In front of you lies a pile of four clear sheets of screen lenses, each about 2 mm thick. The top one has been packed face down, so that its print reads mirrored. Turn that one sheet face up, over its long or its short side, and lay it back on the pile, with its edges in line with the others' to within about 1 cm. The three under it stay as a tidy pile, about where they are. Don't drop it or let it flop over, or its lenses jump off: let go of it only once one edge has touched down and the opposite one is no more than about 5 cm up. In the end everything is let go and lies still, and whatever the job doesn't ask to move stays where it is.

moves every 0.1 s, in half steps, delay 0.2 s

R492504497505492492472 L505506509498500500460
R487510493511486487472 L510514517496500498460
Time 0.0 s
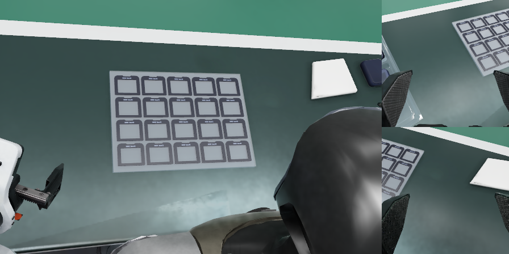C564 R610636323461560570588504547083e619634262 L475635294525557578596496472082e483633230

R481512490516480482485 L514520522494500497462
R481510490518480480500 L514520524494502499480
R483506492519480478500e494504461 L514520524494502501492e489494507
R483508492519480478500e497498457 L514520524494500501500e489494507
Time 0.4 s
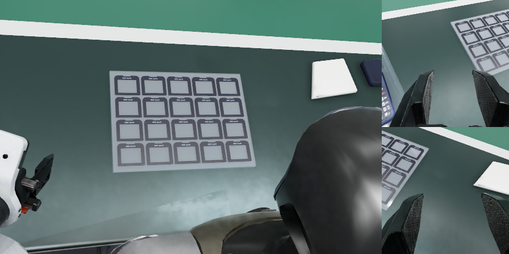C564 R607639322458558570583495555056e617636258 L477638297527558577596492473031e482634232

R475506491518476480500 L518520522494502497500
R473506493520476480500 L516522522494500497500
R473510491520478480500 L516522522494502499500
R475512489520478480500 L514522522494502499500
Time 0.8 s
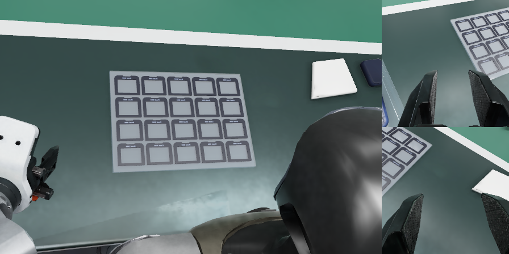C564 R604641320457556571576480562056e615637252 L479642301526560576596491473030e481634234

R477512489521478478500 L514522522494502499500
R477512491519478478500e487498468 L512520523494500499500
R479514492519480478500e487496468 L510522523494500501500
R477514489518480480500 L510522521494500501500e492498515
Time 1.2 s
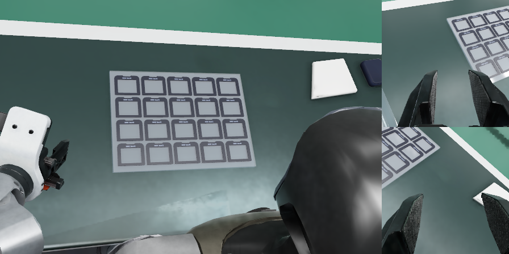C564 R600643318454553572564464568056e612639246 L482645305529561573595488472030e480635237

R475514489520480480500 L508522521494498501500e493496513
R475516489520480480500 L516520522494502497500
R475516487518480480500 L516520524
R475516487518480480500 L514522522496500500500
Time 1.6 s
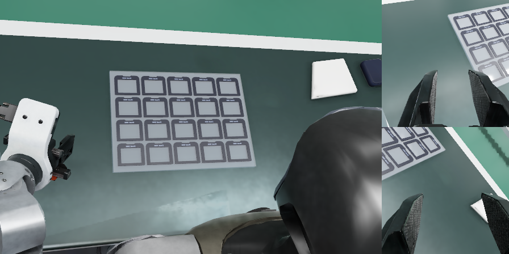C564 R597646317453550572552450569056e609639242 L484649309528564572596487474030e480636241

R475516487518480480500 L514520524496500500500
R475518487520480482500 L512522523494500499500
R475518487520480482500 L510524521494500501500
R475518487518480482500 L508524521494498501500
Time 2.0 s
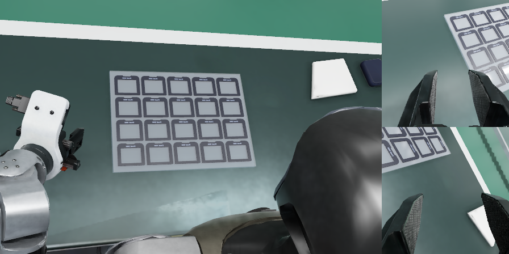C564 R593649315451548572538437568056e606639239 L487653313530565569595485473030e480637245

R475518487518480480500 L510522523e496500516
R475518485518482482500 L510522523496500500500e494498515
R475518485520482482500 L518520522496502498500
R475518485520482482500 L516518524
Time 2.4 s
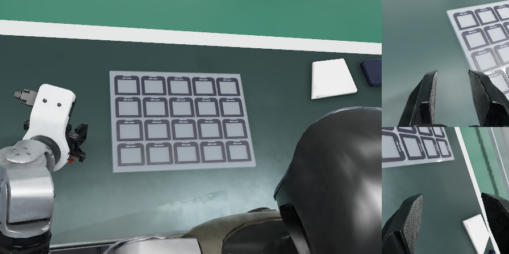C564 R590653314449546572523426563056e604640237 L488658316529568567596484475030e480639248

R475518487520482482500 L514520524498500500500
R475518485518482484500 L510520521496500500500
R477516485518482486500 L508518523
R479514488515484488500 L506516521498500502500
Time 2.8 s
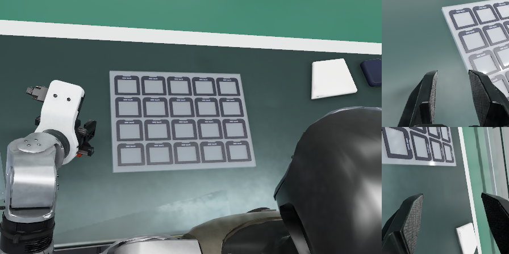C564 R587656312447543573508417555056e602640236 L491661320530570565595482475030e480639251

R481512488513486487500 L506514519e495496511
R485508490513488489500 L504510517500500502500e493494511
R487506493513490491500 L510506515
R489506495513492493500 L510506515500502500500
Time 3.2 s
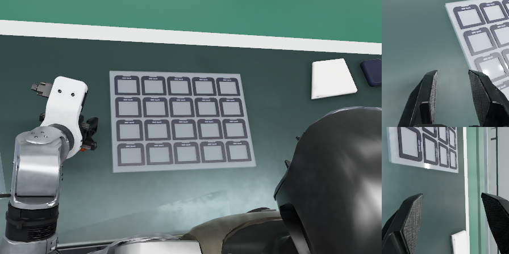C564 R585658310445542572496413549056e600641236 L491665322529572563596482477030e481640253

R487506495511492493500 L508504517
R489506493509492493500 L506504515500502500500
R489504493509492495500 L504504515
R490502495508494497500 L503500512
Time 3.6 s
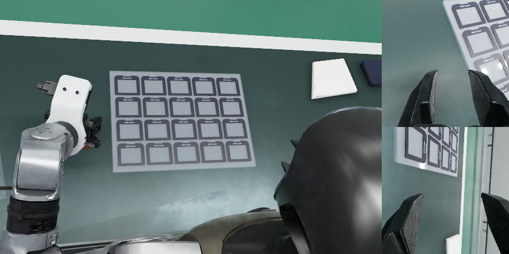C564 R583660310444541572489410543056e599641236 L493667324531573562595480476030e480639255

R490500495506494497500 L503500512502500500500
R492500497506494497500 L503498512
R492500497506494497500 L502498514
R490500497508496497500 L501500512
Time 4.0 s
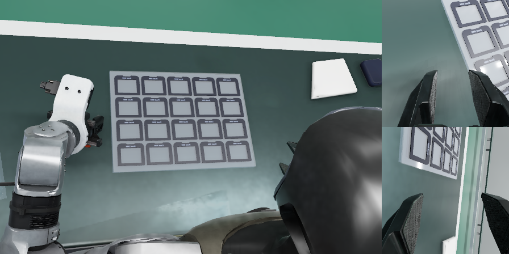C564 R583661309443540572485409539056e598642237 L494669324531573561595479476030e481640256

R490500495506496499500 L502500514502500502500e493494507
R490500495506494499500 L502498514e493492507
R492500495506494497500 L507496513
R492502495506494497500 L507496513
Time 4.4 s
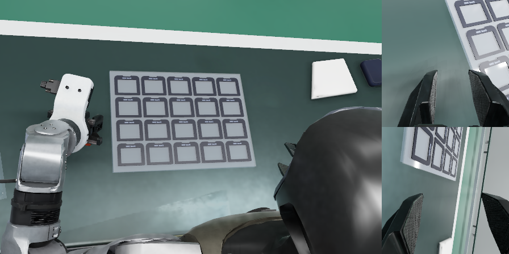C564 R582662309443539572482408536056e597643237 L493671325530574560595480478030e481639257

R492500495506494497500 L505496513
R490500495506494499500 L505496513502500500500
R490500495506496499500 L505498513
R492500497506498501500 L503496510
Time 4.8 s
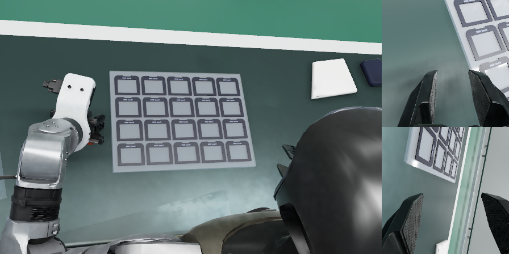C564 R581663309442539571477408532056e597643238 L494672326530574560595479477030e480639257

R494498497 L501494508
R494496497 L501490510
R494494497 L501490510
R492494497 L501490508
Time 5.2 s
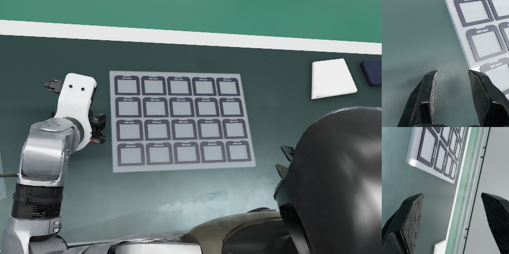C564 R581663309442538572476408530056e596643238 L494672326531575559595478478030e481639258

R494494499 L501490508
R494496499 L501490508
R496496500 L501492506
L500496504
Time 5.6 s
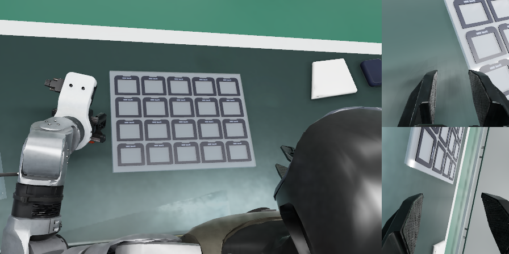C564 R581663309442537572477407529056e596644238 L495672327531574560595479478030e481639258

hold
hold
hold
hold
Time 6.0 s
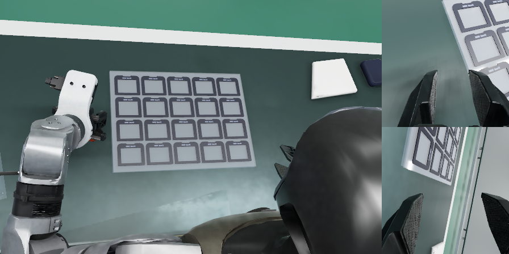C564 R580662309441537572477407529056e595644238 L495671327530574560595479477030e481639258

R500510496 L502512502
R503518494 L502522504502500502500
R503522494 L504526502
R504524496 L502526498
R504526496e504498498 L500526496
R505528494e508496497 L500526496
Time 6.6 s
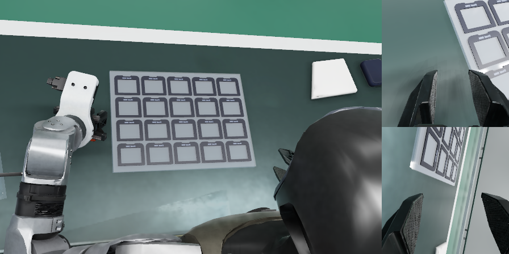C564 R580665308441537572477407529056e595644237 L495674329529573562595481477030e481640258

R503528494498498498500 L502522496
R502526496 L504516496
R504524496 L507510495
R502518498 L511508495
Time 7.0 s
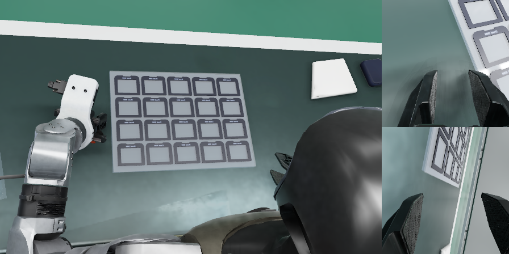C564 R581669307441537571477407529056e595643237 L495677329529573562595481477030e482641258

R502516498 L513508493
R500512498e508494497 L517508494
R500512498e511494495 L519508494
R502512498 L521508494
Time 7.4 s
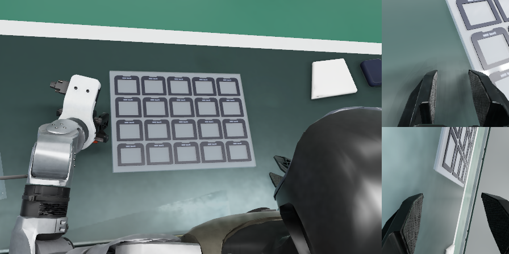C564 R581671306440536571477407528056e596643237 L496677329529572563596481477030e483641258

R502510498 L521508494
R504510496 L521508494
R504510496 L521508494
R504510496 L521508494
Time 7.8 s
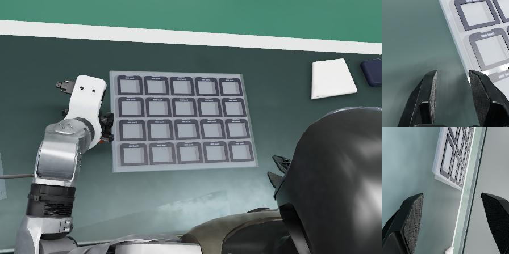C564 R580671307440535572478406527055e596643237 L498677330529572563596482478030e484642258

R504510496 L523508492
R504510496 L523508492
R502506498 L523508492
R502506498 L517508494
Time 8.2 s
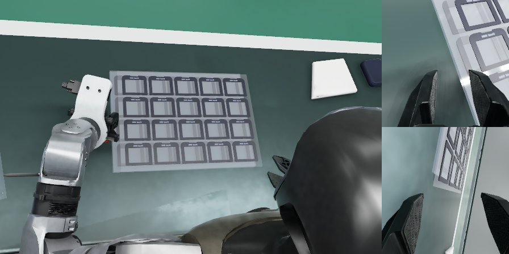C564 R580671307440535572478406527055e596643237 L500677330528573563596482478030e485643259

R502506498 L513508491
R502506498 L509504491
R502504498 L509498491
R502504498 L509494493
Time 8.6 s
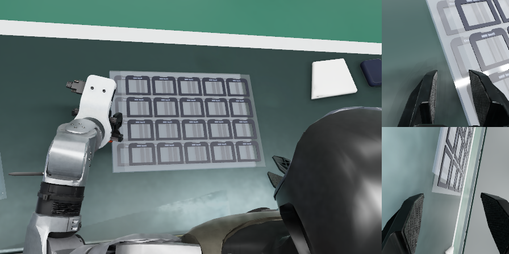C564 R580671307440535572478406527054e596643237 L502677330528573563596482478030e486644259

R502504498 L507492495
R502504498 L506490499
R502504498 L506490497
R502504498 L504492498
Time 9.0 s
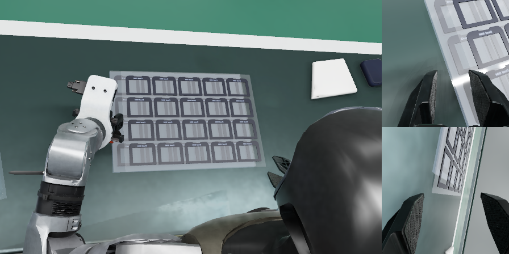C564 R580671307440535572478406527054e596643237 L502676329529574561596481477030e486644260

R502504498 L506496499502502502510
R502504498 L508500501503502508510
R502504498 L508504501503502508506
R502504498 L508510499499502506500
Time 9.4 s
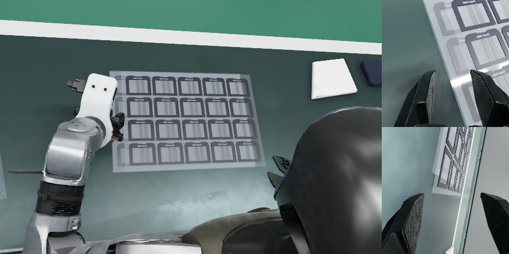C564 R580671307440535572478406527054e596643237 L502674330528573562596483477039e486644260

R502504498 L506512499
R502504498 L506514497500500504500
R502504498 L506512499
R502504498 L504514496500500504500
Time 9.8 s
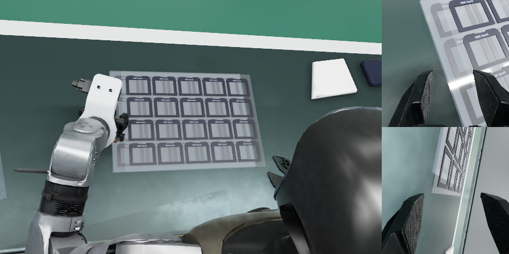C564 R580671307440535572478406527054e596643237 L503675330526574563596486477039e487644260

R502504498 L506512497
R502504498 L505512494
R502504498 L503510494
R502504498 L503510494
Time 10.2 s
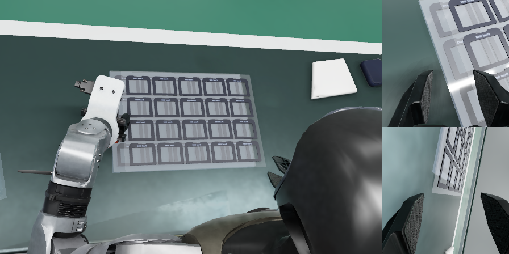C564 R580671307440535572478406527054e596643237 L503676330524573564597488477039e487644260

R502504498 L503508494
R502504498 L503508492
R502504498 L503508492
R502504498 L503508494
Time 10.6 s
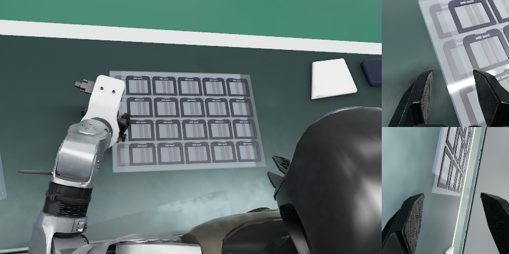C564 R580671307440535572478406527054e596643237 L504676331524573564597488477039e487644260

R502504498 L503508494
R502504498 L503508494
R502504498 L501506494
R502504498 L501506494
R502504498 L500504496
R502504498 L500504496
R502504498 L500504496
R502504498 L500504496
R502504498 L500504496
R502504498 L500502498
R502504498 L500502498
R502504498 L500504496
R502504498 L500504496
R502504498
R502504498 L500502498
R502504498 L500502498
R495506508 L498502498
R488506517 L500502498
R483508522496502500500 L500504496
R481508524 L500504496
R481506526 L500502498
R486506517 L500502498
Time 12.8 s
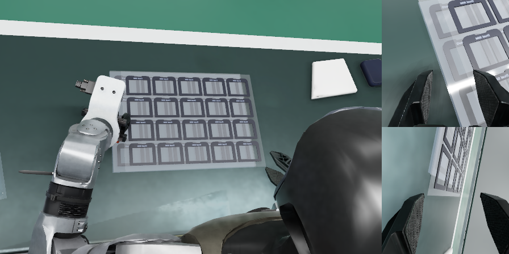C564 R579671310440535572478406527054e596644239 L504676331524573564597488477039e487644260

R486506515 L500504496
R486504517 L500504496
R487494511510498501500 L500502496
R490482499520498502500
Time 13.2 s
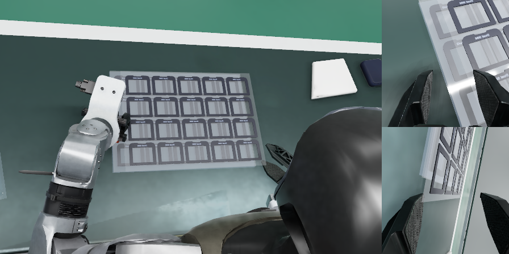C564 R577671313441535572478407527054e595645241 L504676331524573564597488477039e487645260

R492482495520498502500 L500502496
R490470495524496503500 L500500496
R488462497530494505500 L500498498
R488462499528494505500
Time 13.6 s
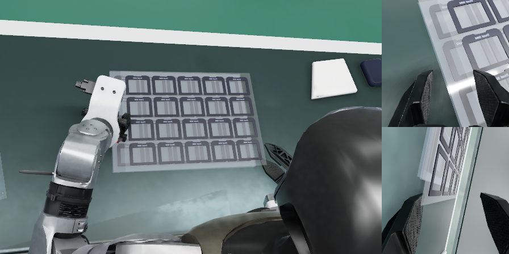C564 R577671313441531575476405521054e594645240 L504676331524573564597489477039e487645260

R486452502531494507460 L498492498
R486446502537494508460e514488485 L498486500
R486452502531494507460e518488486 L500486500
R487462505521496508478 L490482503
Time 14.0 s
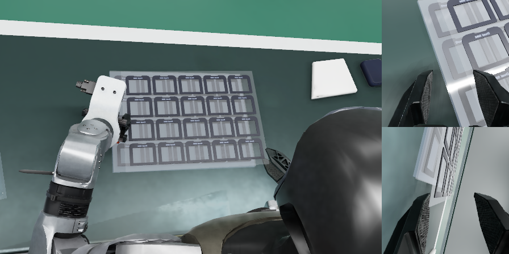C564 R577668311440522577475403508022e594644238 L504676330524574563597488477039e487644260

R487468507515498510495 L477476504506500501500
R489476505509498507500 L471472507508502501500
R491480505507498507500 L467466510510500501500
R492482503507498507500e514494498 L470460517514500500500
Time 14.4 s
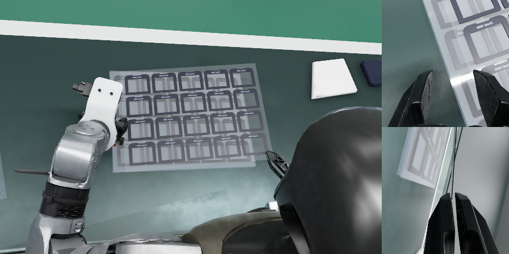C564 R576665311439516577476403502003e596642236 L501676327524577559597488477039e486643259

R492482503507498507498e516492498 L472458519514500500500
R494486503506498505498 L472456519518502500500
R496490502 L470454521520502500500
R500494502 L470452521520502500500
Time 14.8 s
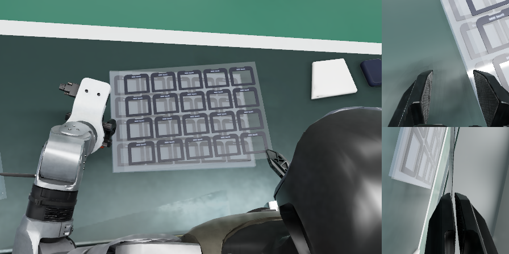C564 R575664311438514577478402499002e598642236 L496674326524577559597489477039e482641257

R500496502 L469450523522502502500
L478456522520500502500
R498488504497498510499 L478456520522502502500
R497478506494498521499e521494506 L476450519526502505500
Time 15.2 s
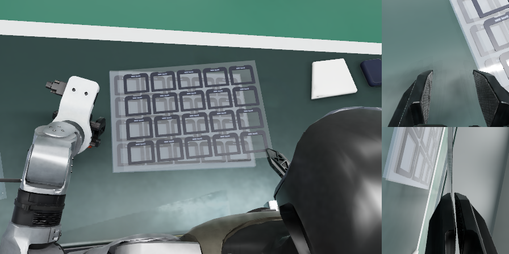C564 R575663312438513577479402498002e599642236 L492672325523575561597490476039e480639255

R497474506493498527499e523496509 L472446521527504507500
R495466510492496533499 L476442521533504510500
R497466512490496537499 L476442521535504512500
R495470510493496531499 L479446522533504512500
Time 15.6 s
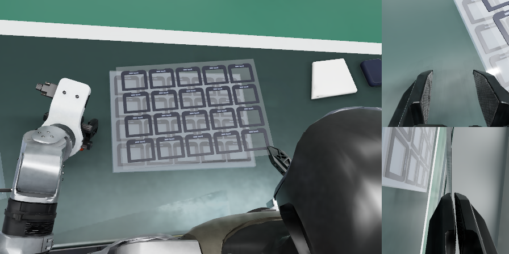C564 R575660313436508576491400503002e601641238 L488669324523572566596492474039e479637251

R497470510491496531499 L483444524535504514500
R495468513488494533499 L485446523536504516500
R495470511491494529499 L489448523535504514500
R495470511489494531499 L493448523536504516500
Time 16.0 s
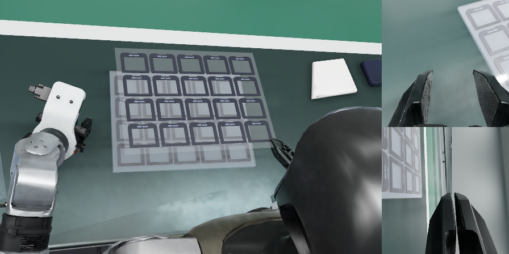C564 R574655315433501574509401510002e603642241 L486666323520565573596500473039e479637246

R495470513488492535499 L496448522538504518500
R496474514491494529499 L498452520534502518500
R496474514489494531499 L499450524536502520500
R494472515484492532499 L504454523538502522500
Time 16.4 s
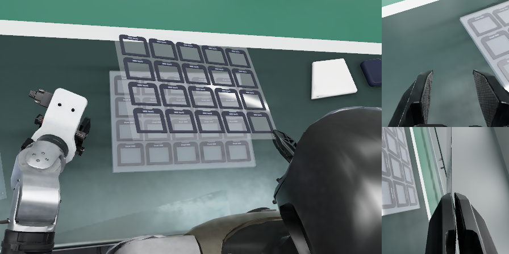C564 R573651317430494571525405517002e606642244 L485663324517557580596510473039e480637242

R496474516489494527499 L504458519534504520500
R496476518487494529499 L506454519536504522500
R496476522485492531499 L508454521538502524500
R496478518487494525499 L508458519532502520500
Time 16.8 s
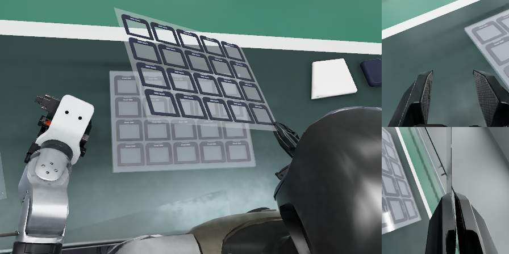C564 R572648319428489569539412526002e608642248 L486661324511548587594523475039e483638239

R496478520485494527499 L512458519532502522500
R494478521483492528499 L512458517533500526500
R496478520487492525499 L512462515530502521500
R496480520483492526499 L514460518530500523500
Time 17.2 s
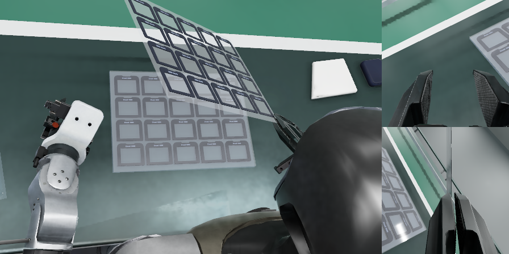C564 R570644322427484566550422537002e610641251 L487660325504538592591536481039e485640237

R493480523481490528499 L514462518531498526500
R494482519485494523499 L514466516528500521500
R494482521483494522499 L516464516528502521500
R489482523481490524499 L516464518528498523500
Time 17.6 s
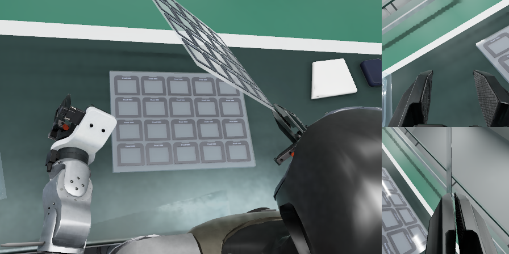C564 R569642326426480564559435548002e612641256 L488658327498528596586549488039e488641236

R490478519485492523499 L516466516524500519500
R490482519483492522499 L518464518526500521500
R489482523479492524499 L518464518528498523500
R490480521484492520499 L518466518524500519500
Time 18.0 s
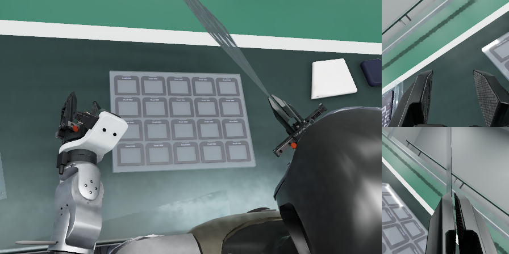C564 R567641328426479563564449558002e612641259 L489657328492520598581559494039e489643237

R488480521482492520499 L520466516522500521500
R483482522479490522499 L520466518524498521500
R486480519486492519499 L518466516520500518500
R486482519482492520499 L518470516520500518500
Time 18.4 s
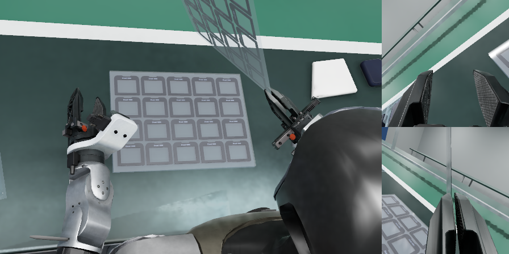C564 R565639332425477562566466567002e612641262 L491656330487510599573568503039e491644238

R482482520479492522499 L520468518520498518500
R484482518484492518499 L518470518519500514500
R482484516482492518499 L518470516519500514500
R478482518478492520499 L518470516518500516500
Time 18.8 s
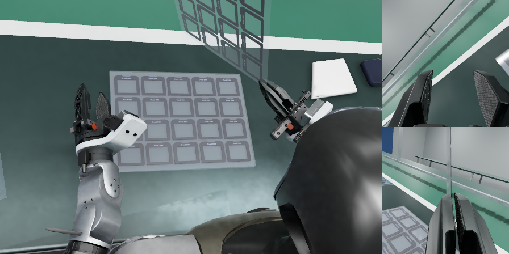C564 R562638335425477562566484573002e611641264 L493655331483504598567574509039e493646240

R480482516482494516499 L518470516517500514500
R480482516482496516499 L518472516517500514500
R476484517478496518499 L520470516517500514500
R478482516482496516499 L520472516515502512500
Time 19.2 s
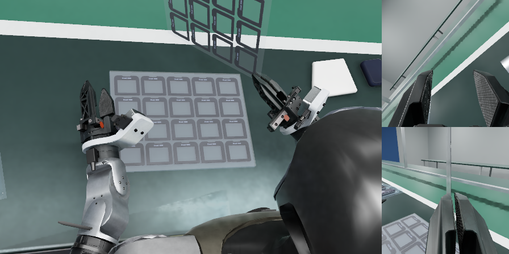C564 R559637337425479563564501577002e611641267 L494654333479498598560579514039e494647243

R476482514480496516499 L520470516515502510500
R474482513478496518499 L520470516515502510500
R475480511482496516499 L520470516515502508500
R473482509480498516499 L518472516513502507500
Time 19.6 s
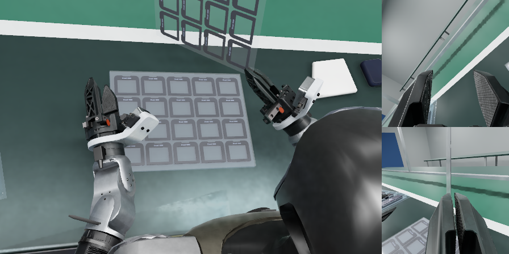C564 R555637339426482565562520576002e610642268 L496654335477494597555582518039e496648245

R471484511478500516499 L520472516513502507500
R471482509480498514499 L519472514513504507500
R471484507480500514499 L519472514513504507500
R469484507478500516499e477512508 L520472516513504505500
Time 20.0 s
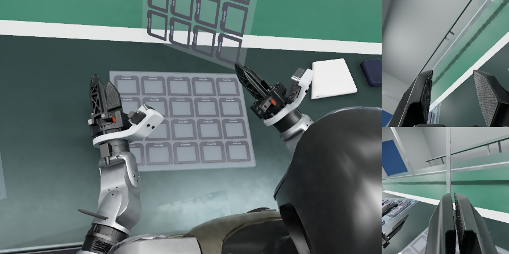C564 R550637340427485567558537572002e608643270 L497654336475491596551584521039e497649247

R469484505480502514499 L520470516511504505500
R471482505481502512499 L521472514512504503500
R471482505481504512499 L519472514512506503500
R470482503480504514499 L521470514512506503500
